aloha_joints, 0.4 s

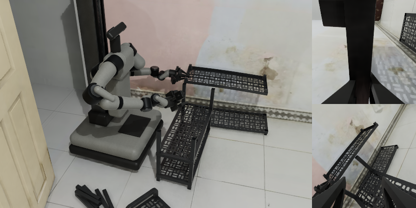R joints -40 81 -64 -137 95 -9 -13, 409 -55 510, 60 79 -12, 55 -52 -65, 49. L joints 58 29 54 -133 -42 -21 0, 314 428 374, 99 10 -5, -5 0 -100, 14. Camera 732 -1462 1451, -27 78 -56, 94 33 0
[1.007, 0.503, 0.937, -2.320, -0.737, -0.361, 0.003, 0.16, -0.698, 1.409, -1.117, -2.385, 1.664, -0.163, -0.230, 0.55]

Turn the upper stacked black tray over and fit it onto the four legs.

[0.961, 0.395, 1.179, -2.460, -0.500, -0.449, -0.261, 0.00, -0.711, 0.890, -1.168, -2.261, 1.875, -0.305, 0.066, 0.55]
